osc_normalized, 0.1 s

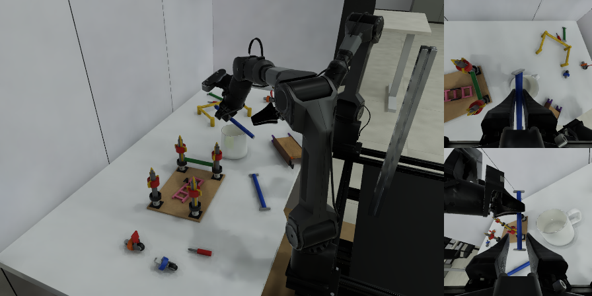R 237 -13 164, 80 49 -35, 20 -76 -62, 31. L 324 4 169, 39 -33 -86, -26 -93 25, 12. Camera -31 842 643, 34 -77 -55, -91 -41 0

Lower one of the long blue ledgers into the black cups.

[-0.017, -0.009, 0.006, 0.000, 0.000, 0.000, 0.37, 0.000, 0.000, 0.000, 0.000, 0.000, 0.000, 0.93]
